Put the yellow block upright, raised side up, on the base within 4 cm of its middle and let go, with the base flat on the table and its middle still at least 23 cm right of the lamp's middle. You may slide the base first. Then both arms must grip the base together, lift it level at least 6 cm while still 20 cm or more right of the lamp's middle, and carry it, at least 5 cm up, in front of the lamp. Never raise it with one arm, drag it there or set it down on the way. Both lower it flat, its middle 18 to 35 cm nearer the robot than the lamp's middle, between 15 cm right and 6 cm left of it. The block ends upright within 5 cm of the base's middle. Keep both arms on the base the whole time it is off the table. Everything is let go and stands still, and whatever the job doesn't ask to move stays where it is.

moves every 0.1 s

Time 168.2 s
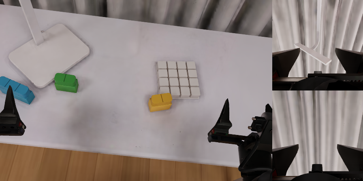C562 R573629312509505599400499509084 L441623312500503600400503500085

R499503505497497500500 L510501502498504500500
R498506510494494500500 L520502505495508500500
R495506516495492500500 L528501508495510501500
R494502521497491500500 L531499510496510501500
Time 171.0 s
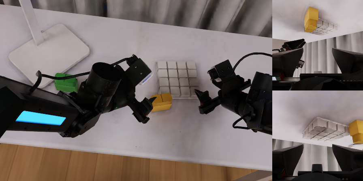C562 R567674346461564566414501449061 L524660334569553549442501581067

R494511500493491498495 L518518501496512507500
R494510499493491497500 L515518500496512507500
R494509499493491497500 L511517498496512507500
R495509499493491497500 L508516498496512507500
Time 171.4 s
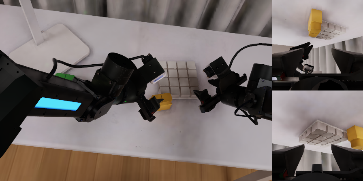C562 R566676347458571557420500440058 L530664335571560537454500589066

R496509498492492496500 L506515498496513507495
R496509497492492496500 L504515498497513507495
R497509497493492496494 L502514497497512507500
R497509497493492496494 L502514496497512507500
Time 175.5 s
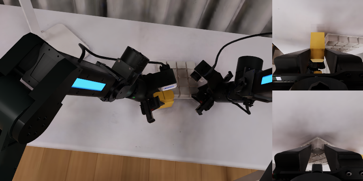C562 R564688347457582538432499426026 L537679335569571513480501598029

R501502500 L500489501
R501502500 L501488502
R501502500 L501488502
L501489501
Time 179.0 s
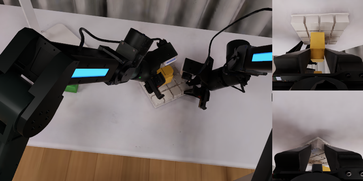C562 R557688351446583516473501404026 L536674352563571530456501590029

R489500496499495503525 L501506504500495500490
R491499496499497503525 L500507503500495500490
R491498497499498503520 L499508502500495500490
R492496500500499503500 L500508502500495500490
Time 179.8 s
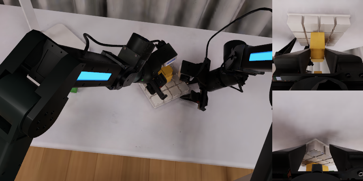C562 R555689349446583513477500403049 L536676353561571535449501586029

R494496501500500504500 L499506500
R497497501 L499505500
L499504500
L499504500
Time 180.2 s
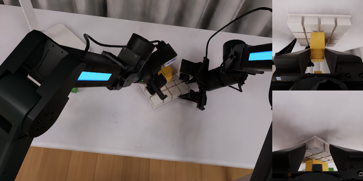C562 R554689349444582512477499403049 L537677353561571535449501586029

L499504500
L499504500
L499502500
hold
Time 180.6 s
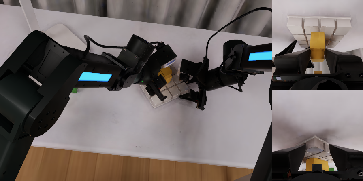C562 R554689350444582512477499403049 L536678353560571535449501586029

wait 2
L500500500500500500526
L500500500500500500526
L498490499500500500521
L496480499
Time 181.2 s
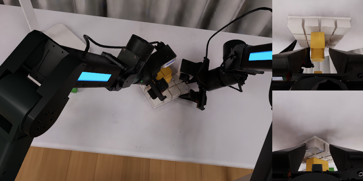C562 R554689350444582512477499403049 L536676353560572535449501586053

L488471504
L480470508
L473485512499508502500
L473497513498515503500
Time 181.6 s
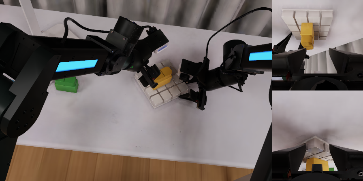C562 R554689350444582513476499403049 L528667358561572534452500588053

L478509510498519504500
L484516504498521504500
L493518498498522504500
L497517496498521504500
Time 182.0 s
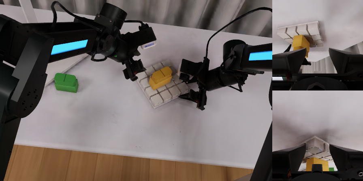C562 R554689350444582513476499403049 L522673362563575518473499596053

L500515493498521503500
L501513492498520503500
L500511492498520503500
L501509492498520504500
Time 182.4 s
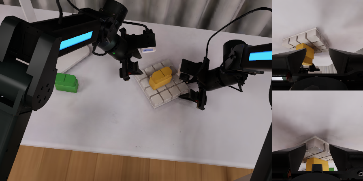C562 R554689350444582513476499403049 L522678363562579504496498600053

L500508491498520504500
L500508490498520503500
L499508490498520503500
L499507490497520503500
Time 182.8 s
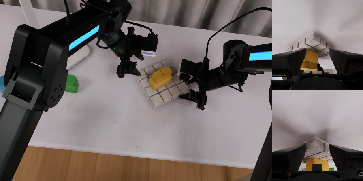C562 R554689350444582513476499403049 L522680363557582491520497598053

L499507489497513502500
L498508488496506501500
L500503492497502500500
L501501494497501499500
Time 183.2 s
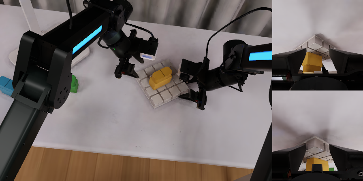C562 R554688350444582513476499403049 L521682362555583486527498596053

L501500494
L501500494
L501500495
L501499495
L501499496
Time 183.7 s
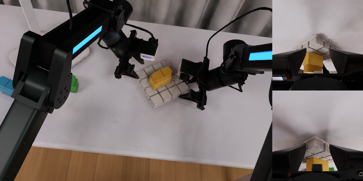C562 R554688350444582513476499403049 L521682361555582485528499596053

L501500497
L501500498
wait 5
L500503500
R501500501500501499500 L501507500
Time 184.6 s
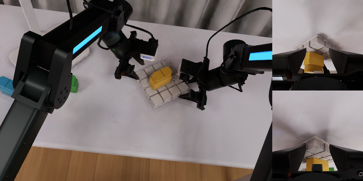C562 R554688350444582513476499403049 L522683360555582484528500596053

R502500501 L501508500
R502501501501502499500 L501508500
R503501502 L501507500
R503501502 L501507500
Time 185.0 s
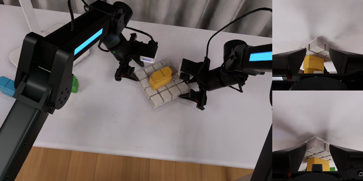C562 R554688350444582514475499403049 L522685360556582484528500596053

R503501502500502499500 L501507499
R503501502 L501507499
R503501502500502499486 L501507500500500500483
R504501502501502499486 L500507500500500500483
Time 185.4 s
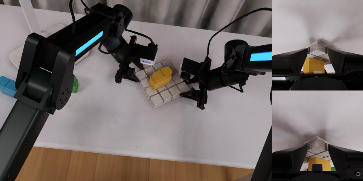C562 R555688350444582515473499404040 L522688360555582483528501596042

R503502502501502499460 L500505500500500500460
R502502501500501499463 L501502501500500500463
R501502501500501499475 L501501500500500500475
R501502500500500499475 L500501500500500500475
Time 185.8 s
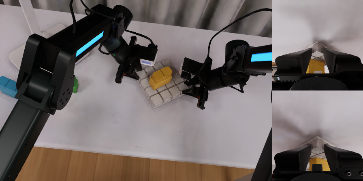C562 R555688351444582516472500404026 L522688360555582483528501596026

R501502501500500499475 L500501500500500500476
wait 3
R501495500 L500495500
R501489500 L500489500
R498476498 L497475497500499500490
R495465498 L494464496
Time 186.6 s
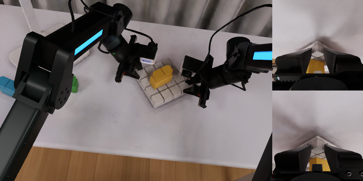C562 R555683350445582515472499404026 L522684359556581483528501596026

R491461497501499500490 L489459495501498501490
R488463495500498501490 L486462492500497501490
R489472495 L488470492500497502490
R493479496500499500490 L491478495
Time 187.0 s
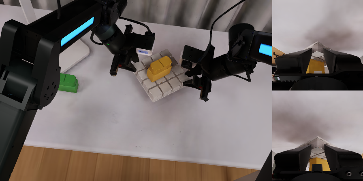C562 R551671349445582515475500403026 L518672357556581485526500597026

R496489498 L495488497
R498495499 L497493498
R499497500 L498496499
R500497500 L499496499
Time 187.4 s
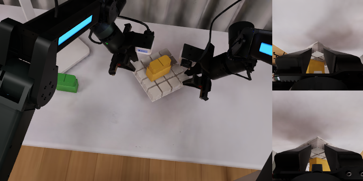C562 R551670348445582514475500403026 L517670357556581485525500597026

R500497500 L499495500
R500497501 L499496500
R500498501 L499497500
L499497500
L499498500
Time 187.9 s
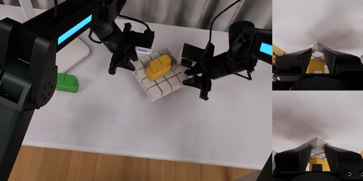C562 R551669348445582514475500403026 L517670357556582485525500597026

hold
hold
hold
R494500497500499500490 L494500496500499499490
R488500494 L487500492500498499490
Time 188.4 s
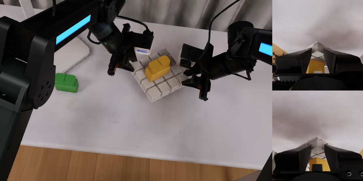C562 R549669347445582513476499403026 L515669355555582486524501597026

R480500491500497500490 L479500488500497499490
R475500490500496500490 L474500486500496499490
R472500489501496500490 L471500484501496499490
R472500488501496500490 L471501484501496499490
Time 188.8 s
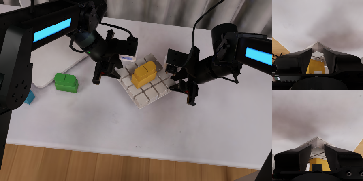C562 R539669342444582510481499402026 L505669348556582488519501598026

R472500488501496500490 L472501484501496499490
R472501488501496500490 L472501484501496499490
R471501488501496500490 L471501484501496499490
R471500488501496500490 L471500484501496499490
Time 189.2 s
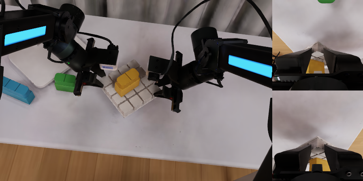C562 R528669337443582506487499401026 L493669341556582492513501599026

R471500488501496500490 L471500483501496499490
R471500488501496500490 L471500483501496499490
R471500487501496500490 L471501483501496499490
R471500487501496500490 L472501483501496498490
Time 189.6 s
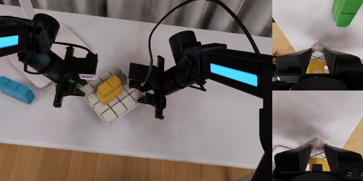C562 R517669331443582503493499400026 L482669334557582495507501600026

R471500487501496500490 L471501483501496499490
R470500488501496500490 L471500483501496499490
R470501488501496500490 L471501482501496499490
R470503487501496500490 L471503482501496499490
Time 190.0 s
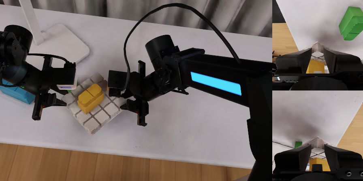C562 R505669326443582500499499400026 L470669326557582499501501600026

R475511489500497501490 L476511485501497499490
R480519492500498501490 L481518488501498499490
R488522496 L489522494
R493523499 L495522498
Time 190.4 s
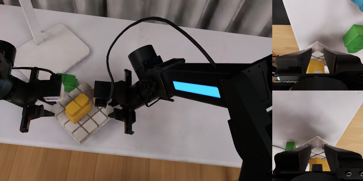C562 R499676323443582498501499400026 L464676322557582500498501600026

R498520501 L499520500
R499518501 L500517500
R499515501 L501514500
R499513501 L501512500
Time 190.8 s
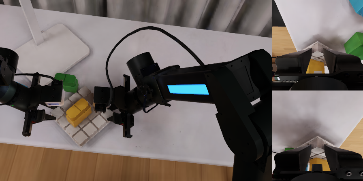C562 R498682323443582499502500400026 L463682322557582501498500600026

R500511501 L501510500
R500510500 L501509500
R500509500 L501508500
R500508500 L501508499
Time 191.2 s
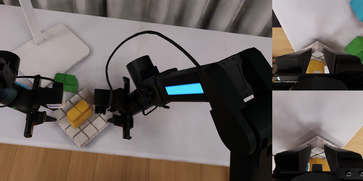C562 R498685323443582499501500400026 L463685322557582501498500600026

R500508500 L501508499
R500508499 L501507499
R500508499 L501507499
R500508499 L501507499
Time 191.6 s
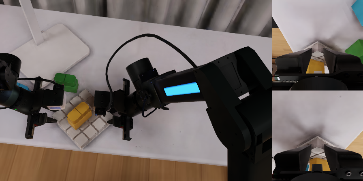C562 R498687323443582499501500400026 L463687322557582501498500600026

R500506499 L501505499
R500503499 L501503499
R500502499 L501501499
R500502499 L501501499
R500502499 L501501498
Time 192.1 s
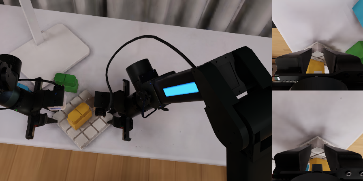C562 R498688323443582499501500400026 L463688322557582501498500600026

R500502499 L501501498
L501501499
L502500499
hold
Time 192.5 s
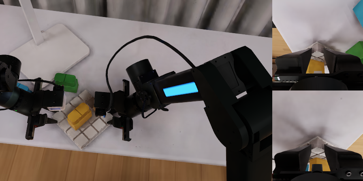C562 R498688323443582499501500400026 L463688322557582501498500600026

hold
hold
R500500499500499500525 L501500499500500500525
R500500499500499500525 L501499499500500500525
R501491499500499500520 L499491500500500500520
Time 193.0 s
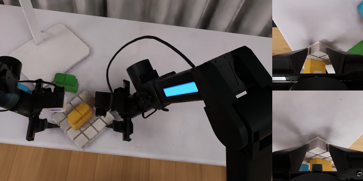C562 R498688323443582499501499400048 L464688321558581501499500600048

R501482499 L496482502
R504467500 L493467502
R507457499 L491458501
R507462498 L492463500
